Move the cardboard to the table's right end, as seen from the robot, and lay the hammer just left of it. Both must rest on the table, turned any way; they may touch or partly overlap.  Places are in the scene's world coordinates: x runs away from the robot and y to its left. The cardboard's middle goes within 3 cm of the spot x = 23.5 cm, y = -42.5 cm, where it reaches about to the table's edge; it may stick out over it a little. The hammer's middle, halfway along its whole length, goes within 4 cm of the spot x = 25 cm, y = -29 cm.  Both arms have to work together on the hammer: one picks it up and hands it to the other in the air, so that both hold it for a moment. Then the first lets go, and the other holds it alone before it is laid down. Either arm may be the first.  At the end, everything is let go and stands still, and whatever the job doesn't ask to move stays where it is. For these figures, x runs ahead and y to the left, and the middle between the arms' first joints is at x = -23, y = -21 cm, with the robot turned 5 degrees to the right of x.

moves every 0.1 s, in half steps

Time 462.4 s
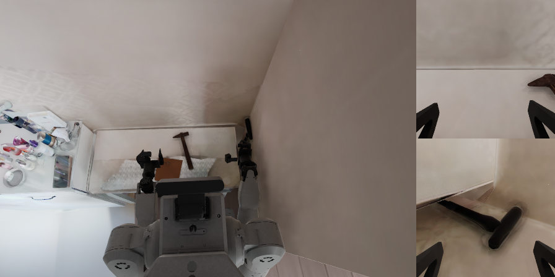C569 R546813359498561579497421561089e537808212 L421809355495533594600502504089e432804196

L506502502496514504500
L514506505490528508500
L512504509487536511500
L508502510487536513500
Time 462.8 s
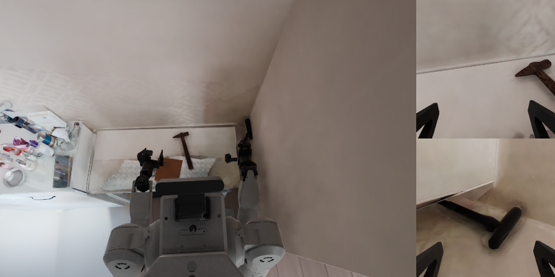C569 R546813359497561579497421561089e537808212 L424810355512539591599506484090e419804198

L510502510487534511500
L510504510487534511500
L512506511487534511500
L510506510487534511500
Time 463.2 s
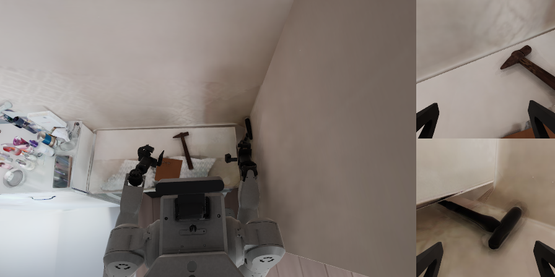C569 R546813359497561579497421561089e537808212 L427810357531548582591510460090e399802206

L512506511487536511500
L510504510487536511500
L506504510487534511500
L505504512487534511500
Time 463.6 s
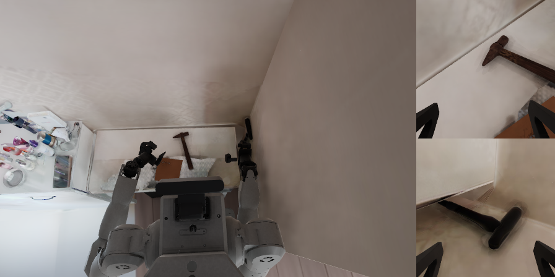C569 R546813359497561579497421561089e537808212 L431811358547557567577511437090e381797217

L507506512487534511500
L505504512489534514500
L503500514489532514500
L503500514489532512500
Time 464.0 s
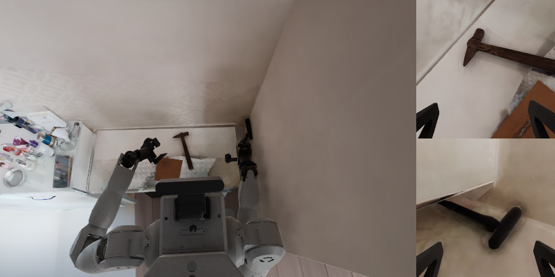C569 R546813359497561579497421561089e537808212 L434812359557567547557509418090e367790231

L503500516489534512500
L503500518489534512500
L501498520491534512500
L503494522491534512500e470462587
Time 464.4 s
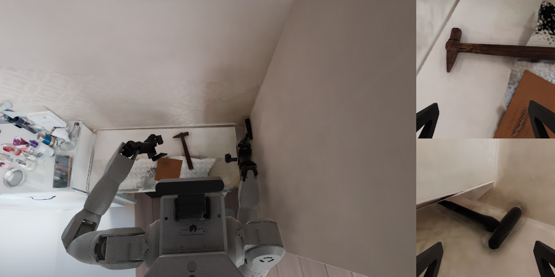C569 R546813359497561579497421561089e537808212 L437813359562574527535504406090e360783246

L505496522489534512500e478466589
L507498520489538514500e490472588
L509500524497540516500e498478586
L515502529505542516500e504482580
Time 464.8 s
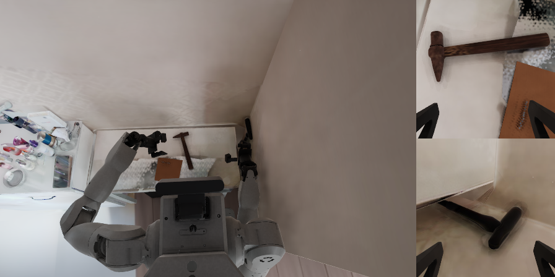C569 R546813359497561579497421561089e537808212 L439814361560580508512501401090e358779260

L517504531511542517500e511486575
L519504531511540515500
L521504531511536513500
L525504527511534513500
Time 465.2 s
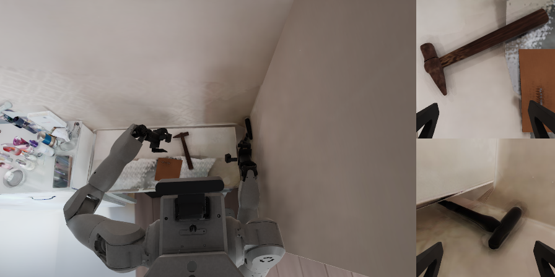C569 R546813359497561579497421561089e537808212 L442816365551586498483508402090e360777272

L525506523509534512500
L525506523509534512500
L525506525509534512500
L525506523509534512500
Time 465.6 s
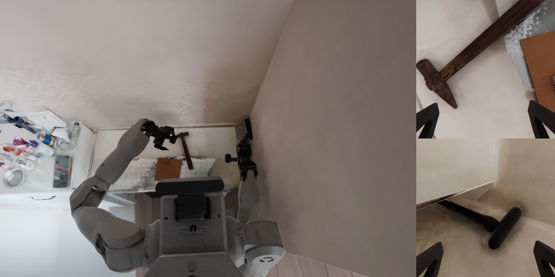C569 R546813359497561579497421561089e537808212 L446818368541591492458511410090e365776282

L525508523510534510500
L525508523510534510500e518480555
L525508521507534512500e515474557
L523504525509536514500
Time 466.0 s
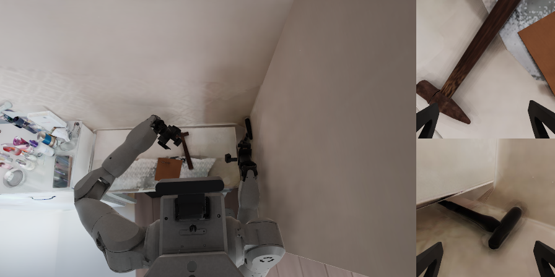C569 R546813359497561579497421561089e537808212 L450822370530595487436510424090e368773291

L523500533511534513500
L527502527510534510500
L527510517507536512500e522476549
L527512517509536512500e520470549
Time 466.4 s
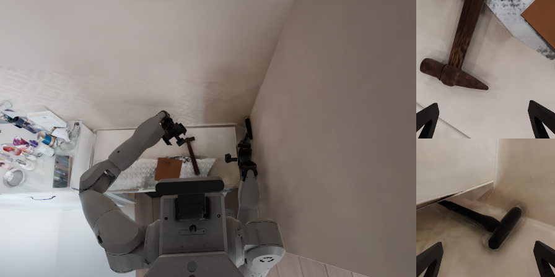C569 R546813359497561579497421561089e537808212 L454824373518597487418507443090e373770300

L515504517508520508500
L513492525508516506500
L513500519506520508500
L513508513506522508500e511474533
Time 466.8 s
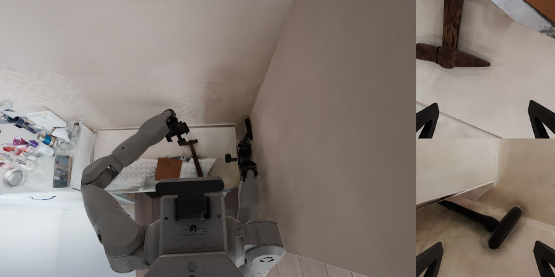C569 R546813359497561579497421561089e537808212 L456824377510599490411505456090e376767305

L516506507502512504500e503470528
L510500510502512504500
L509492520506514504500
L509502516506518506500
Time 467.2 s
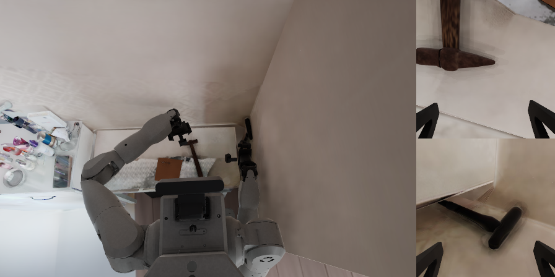C569 R546813359497561579497421561089e537808212 L458824379506599491406503465090e377764309

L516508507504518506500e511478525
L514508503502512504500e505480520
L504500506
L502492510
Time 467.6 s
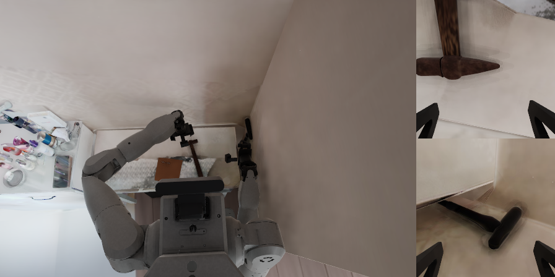C569 R546813359497561579497421561089e537808212 L460826379503600492404500472090e378761312

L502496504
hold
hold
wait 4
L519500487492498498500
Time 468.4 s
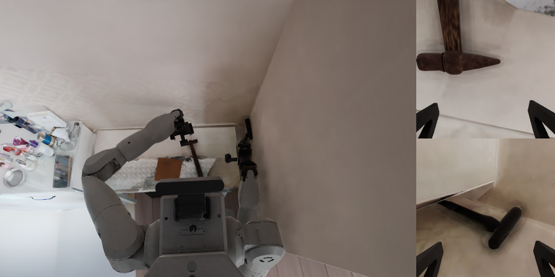C569 R546813359497561579497421561089e537808212 L460825379503600491404501472090e379761312

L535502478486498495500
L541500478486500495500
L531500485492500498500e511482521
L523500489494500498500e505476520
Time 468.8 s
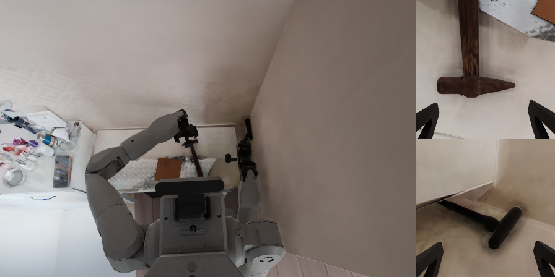C569 R546813359497561579497421561089e537808212 L468827373506598482404501472090e382761315

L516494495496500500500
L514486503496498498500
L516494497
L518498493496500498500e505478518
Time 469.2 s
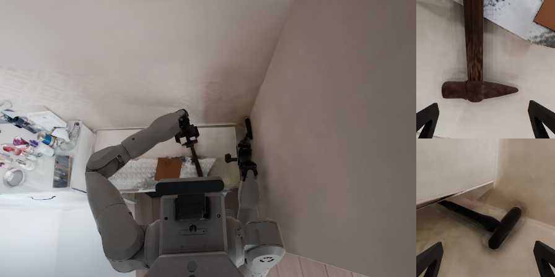C569 R546813359497561579497421561089e537808212 L469826373507597479404501471090e383759316

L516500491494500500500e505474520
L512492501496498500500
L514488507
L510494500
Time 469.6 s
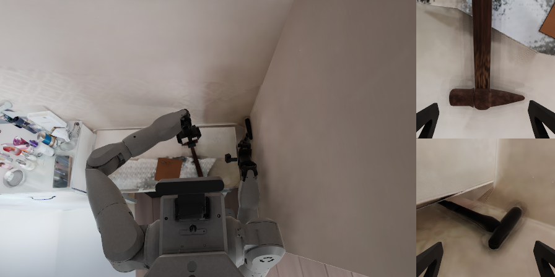C569 R546813359497561579497421561089e537808212 L472826372508597476404501471090e383757319

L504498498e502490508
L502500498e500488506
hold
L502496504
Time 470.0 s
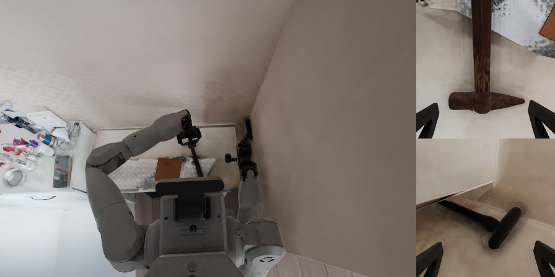C569 R546813359497561579497421561089e537808212 L472826371507597476404500471090e383755319

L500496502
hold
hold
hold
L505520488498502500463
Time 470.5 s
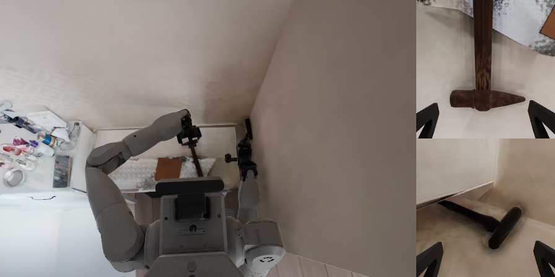C569 R546813359497561579497421561089e537808212 L472826371508597476404501470082e384756319

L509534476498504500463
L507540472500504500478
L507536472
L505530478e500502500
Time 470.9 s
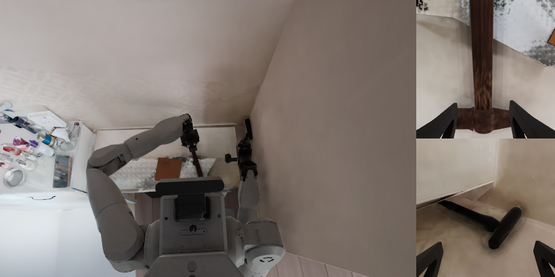C569 R546813359497561579497421561089e537808212 L473832367508597476404501472052e384758318

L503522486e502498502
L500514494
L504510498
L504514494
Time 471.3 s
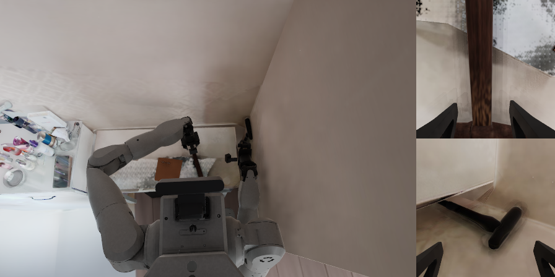C569 R546813359497561579497421561089e537808212 L474835366508597476404501472052e384758318

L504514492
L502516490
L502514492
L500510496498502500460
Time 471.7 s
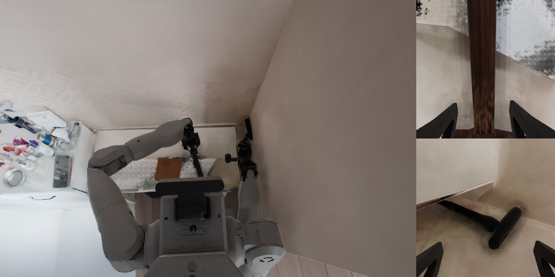C569 R546813359497561579497421561089e537808212 L475837365508597476404501472045e384759318

L500506498500502500460
L500504498500500500463
L500502498500500500480
L498502498500500500480
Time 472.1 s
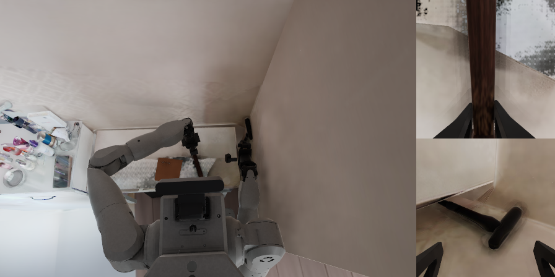C569 R546813359497561579497421561089e537808212 L475837365508597476404501472021e384759318

L498504498500500500480
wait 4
R478482499497494514500 L500492498
R456464500495490526500 L500484498
R448450506497488532500e521508527 L500462498
R446444510501488532500e533510530 L496442500
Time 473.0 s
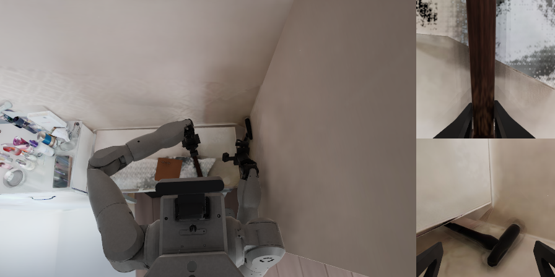C569 R536808359480562576507424564089e537809215 L475836362507597475404500473021e383758317

R454450504499488528500 L494430510508488496490
R452454502497488530500 L491424524518474493490
R446450506496488534495e508508534 L485428523520470493490
R448448508497488532495e516508537 L477434519518470495490
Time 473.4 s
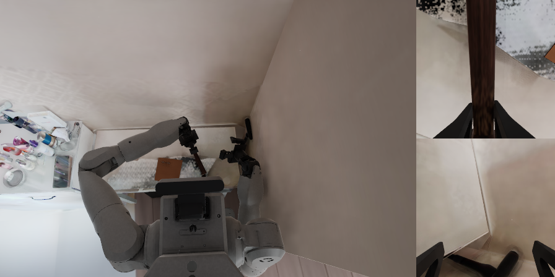C569 R526799359460558571518429568085e539811221 L473823365514598488410508458021e375754315

R454450504497488528495 L479434521518470493490
R452452504497488530500 L483430523518470491490
R446450504496488534500e501506532 L481430523520470491490
R448450506496488534500e509506532 L481432521520472493490
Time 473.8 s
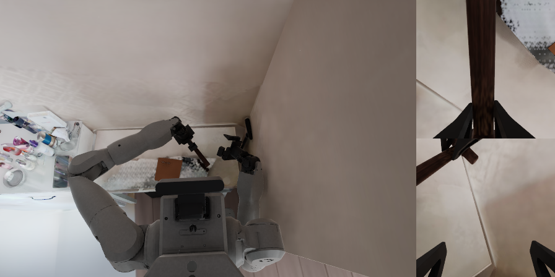C569 R515789359441548565527437572082e538812227 L470811369521598505422519441021e367751310

R452456504495488530500 L481432519518472493490
R450458504495488530500 L483432521518470493490
R446452504497488532495e495504530 L483430523520470491490
R444452503494488534495e505502528 L483430519520472491490
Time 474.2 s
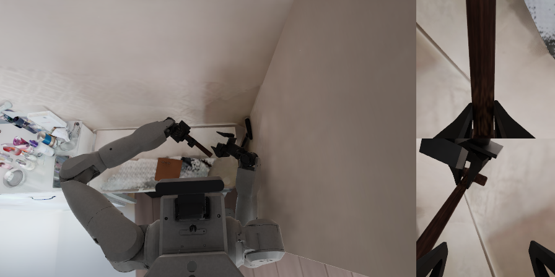C569 R504780359426535557534447577078e537813232 L467799373523595522437532429021e362748306

R472474503497492518500 L483432519518472493490e481496481
R496494506 L483434519518470493490e485500483
Re530500501 L487436513518472493490
Re536500500 L492446502514478493490
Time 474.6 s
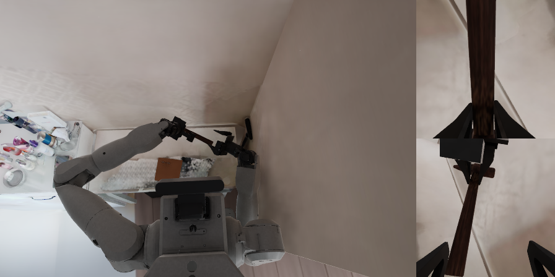C569 R502777360423531556535448578077e539813235 L464788376521590539454544423021e358747303

R502504498 L496452502512482495490
L496456504510488496490
L498460502506494498490
Re522500499 L498462500504496498490
